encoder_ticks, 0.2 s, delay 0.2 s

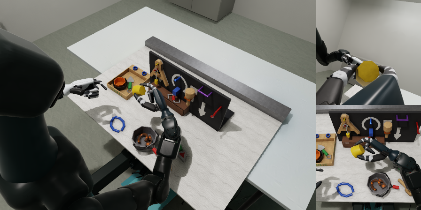R joints -42 -8 15 16 17 -11 36, 442 67 270, -32 90 29, 92 24 30, 41, tips -5 62 201, 1 118 198, -12 80 139, -35 88 135, -57 99 133. L joints -1 46 6 -40 -36 26 -5, 348 208 226, 16 -98 8, 97 14 -18, 45, tips -17 73 180, -7 170 173, 5 111 123, 28 117 119, 51 127 115. Camera 28 -422 942, 47 43 -77, 67 -74 0
1569,1962,2218,2232,2238,1922,2453,41,-5,62,201,1,118,198,-12,80,139,-35,88,135,-57,99,133,2039,2571,2114,1596,1644,2339,1987,45,-17,73,180,-7,170,173,5,111,123,28,117,119,51,127,115

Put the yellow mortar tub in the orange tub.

1569,1962,2218,2232,2238,1922,2453,0,-5,61,201,1,118,198,-12,80,139,-35,88,135,-57,99,133,1994,2527,1989,1589,1483,2343,2146,58,-17,71,180,-7,173,173,5,111,123,28,117,119,51,127,115
